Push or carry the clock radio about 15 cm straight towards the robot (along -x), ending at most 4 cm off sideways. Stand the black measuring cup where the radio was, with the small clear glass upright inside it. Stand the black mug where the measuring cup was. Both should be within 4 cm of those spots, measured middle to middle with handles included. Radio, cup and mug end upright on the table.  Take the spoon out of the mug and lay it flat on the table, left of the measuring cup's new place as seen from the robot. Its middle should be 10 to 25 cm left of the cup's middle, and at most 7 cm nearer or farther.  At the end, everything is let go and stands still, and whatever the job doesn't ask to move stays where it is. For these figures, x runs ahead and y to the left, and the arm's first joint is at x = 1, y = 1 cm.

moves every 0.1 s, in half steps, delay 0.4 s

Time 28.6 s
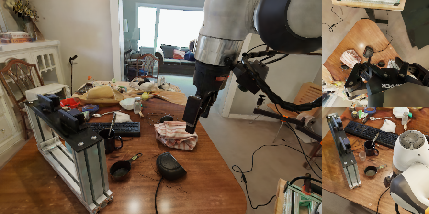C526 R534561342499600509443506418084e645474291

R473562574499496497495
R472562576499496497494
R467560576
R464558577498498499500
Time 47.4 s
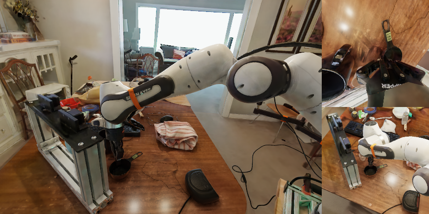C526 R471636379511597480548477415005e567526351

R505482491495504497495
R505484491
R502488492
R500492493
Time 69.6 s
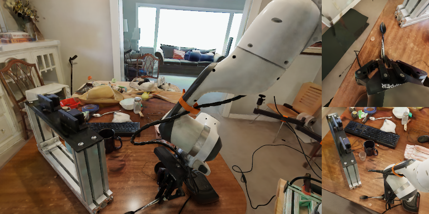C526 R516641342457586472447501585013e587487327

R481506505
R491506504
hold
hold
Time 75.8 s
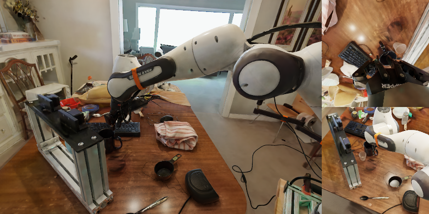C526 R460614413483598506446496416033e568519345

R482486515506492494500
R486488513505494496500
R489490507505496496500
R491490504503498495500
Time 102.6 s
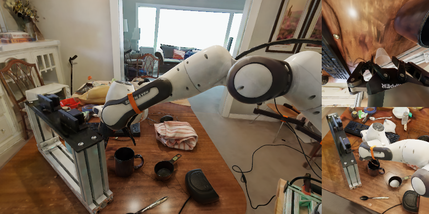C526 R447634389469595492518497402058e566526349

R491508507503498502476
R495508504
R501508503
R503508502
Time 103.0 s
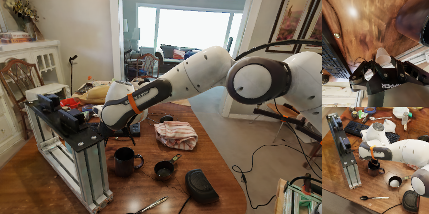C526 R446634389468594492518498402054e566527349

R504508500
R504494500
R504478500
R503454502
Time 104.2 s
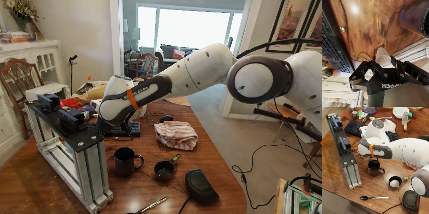C526 R443626391465594494519501402054e566525349

R519474491496502495490
R517474491496502495490
R515478490
R512486491
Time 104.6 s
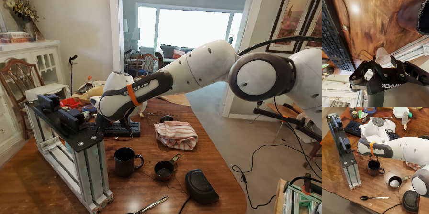C526 R443624391466594494519501402054e567524348

R507494492
R504502493
R499506497
R496506500
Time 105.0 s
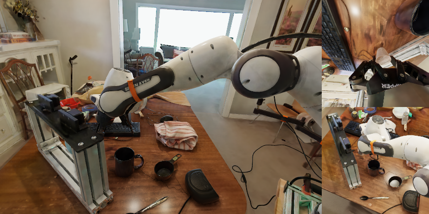C526 R445621391468594493519500402054e568522348

R495502501
R494500503
R494500503
R493500505
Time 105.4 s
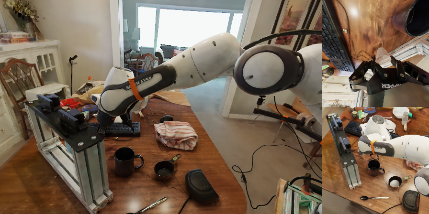C526 R446621390468595492519498402054e569520348

R493500505
R493500505
R494500503
R508496518
R523492532
R546488543
R566484550
R585482541
R598482527
R604482508501494498490
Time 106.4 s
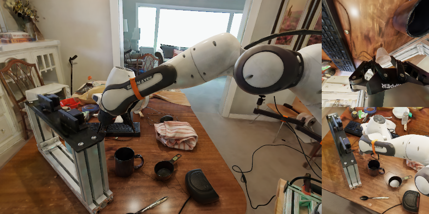C526 R447621393467594493517498401054e570519350

R610484495500494500490
R612484482
R615486474
R618488469
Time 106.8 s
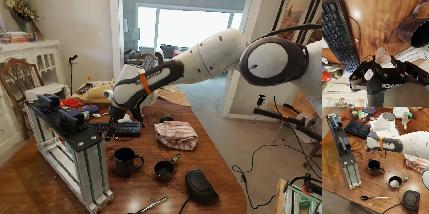C526 R457619402467594494516499401054e576514353

R620490466
R618490460
R617492459
R616492457
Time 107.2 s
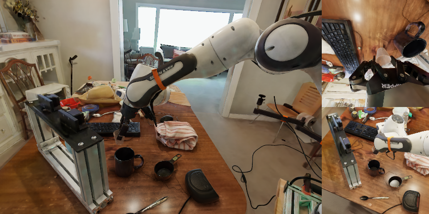C526 R470618402467594494517499401054e583506353

R615492454
R613492450
R612494447
R608494445
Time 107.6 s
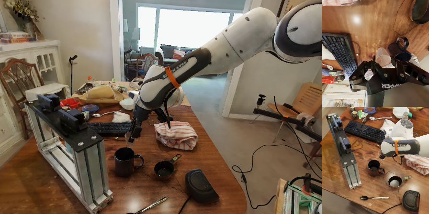C526 R484618398467594493517499402054e591497351

R607496444
R604496441
R598498444
R579496456
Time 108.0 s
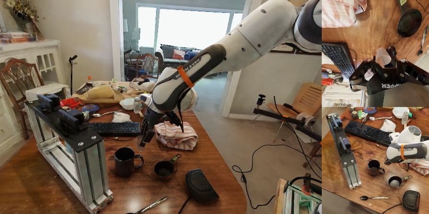C526 R497618392467594492518498402054e597490347

R569494462
R559494467
R552494470
R549496475
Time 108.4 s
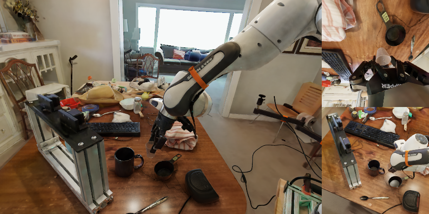C526 R508619384467594492518498402054e602485342

R542494483
R538494487
R532494489
R530494488
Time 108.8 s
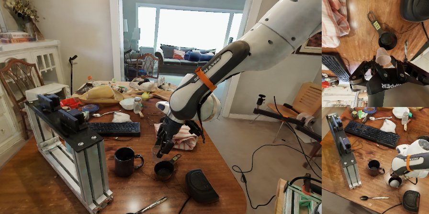C526 R513620379467594492518498402054e605482338

R530494488
R529494489
R526494495
R522492499
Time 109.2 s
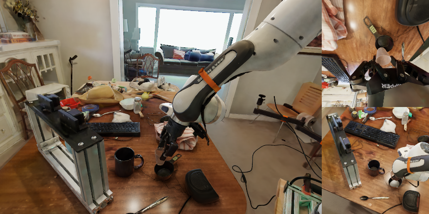C526 R516620377468594492518498402054e606481336

R520492502
R517492503
R515492502
R515494502
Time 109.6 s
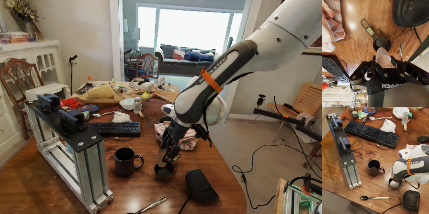C526 R518620375468594492518498402054e607480334

R512494503
R511494502
R504496500
hold
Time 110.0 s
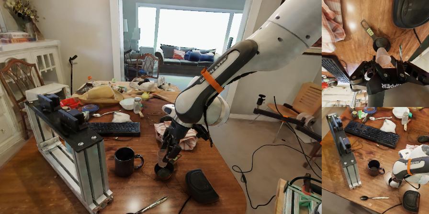C526 R519620375467594492518498402054e607480334

hold
hold
hold
hold
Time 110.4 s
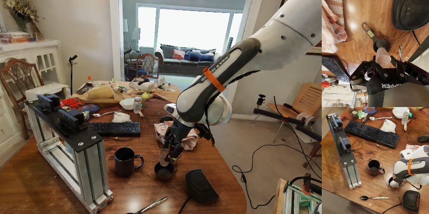C526 R520619375467594493518499402054e607479332

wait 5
R495520501
R493536500
R492550502
R493558500
R492556502
R493542505
R491534507
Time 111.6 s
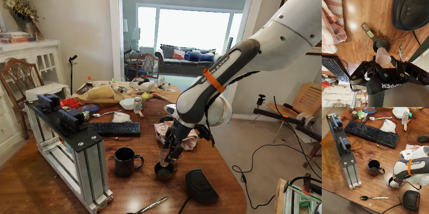C526 R520621375467594493518499402054e607480333

R490528508
R489526510
R489524510
R491526511
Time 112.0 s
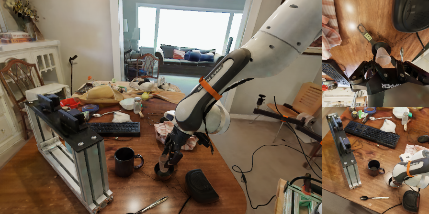C526 R520628374467594493517498401054e605483339

R491526511
R491524511
R489520510
R489516510
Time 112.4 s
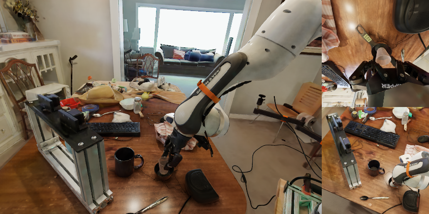C526 R520630374467594493517498401054e604484341

R490512508503496499518
R490510508503496499518
R492510509503496499518
R492510509503496499510
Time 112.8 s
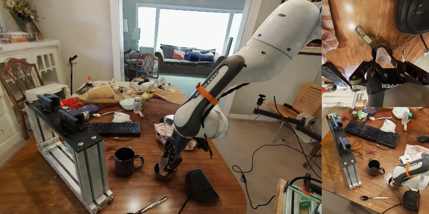C526 R520632374467594493517498401054e603485343

R493510508
R495508504
R497506501
hold
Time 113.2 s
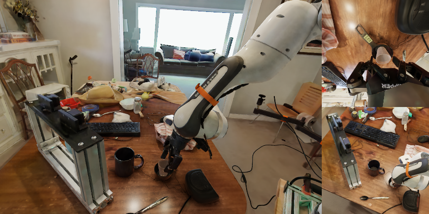C526 R520632375467594493518499402072e603486343

hold
hold
hold
hold
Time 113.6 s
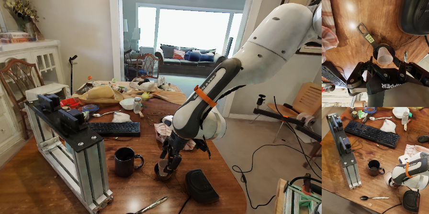C526 R519634375467594493519500402072e602487345

hold
hold
hold
hold
hold
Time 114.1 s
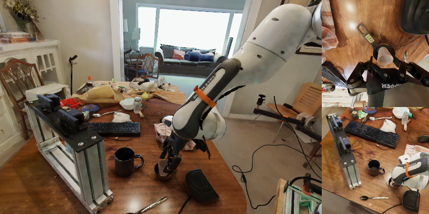C526 R519634375467594493519499402072e602487345

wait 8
R501482498
R502468497
R502440497
R506418494
R515402497
R527396502
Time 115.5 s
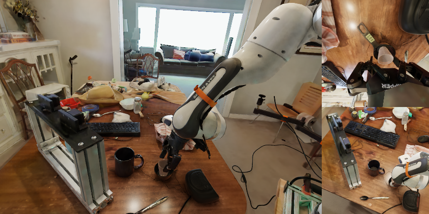C526 R519632376467594494518500402072e603486343

R534408501
R535424500
R526454495
R519478491
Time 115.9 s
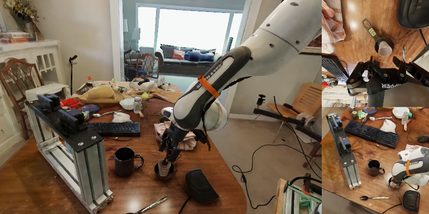C526 R518620377466594494519501402072e606481335

R513494489
R509502489
R505502491495500501500
R504502493495500501500
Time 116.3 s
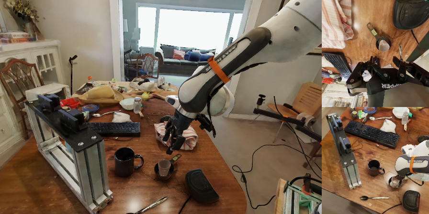C526 R521611378467594496518502402072e610477326

R503500495
hold
hold
hold
